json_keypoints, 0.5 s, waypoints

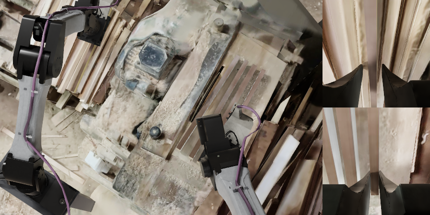R 297 -62 362, 41 0 -91, 1 -100 1, 11. L 477 476 185, 33 11 -94, 17 -98 -5, 29. Camera 73 -29 1392, 25 15 -96, 52 -86 0
{"right": {"points": [247.9, -61.3, 471.9, 296.7, -46.1, 362.2, 297.1, -77.4, 362.5]}, "left": {"points": [437.7, 462.8, 297.4, 481.7, 451.2, 183.6, 473.2, 499.9, 186.1]}}

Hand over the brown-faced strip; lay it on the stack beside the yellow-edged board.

{"right": {"points": [242.2, -63.9, 526.5, 303.4, -42.6, 424.9, 304.1, -62.5, 423.1]}, "left": {"points": [438.4, 460.1, 380.8, 491.7, 450.5, 270.8, 482.3, 499.7, 273.4]}}
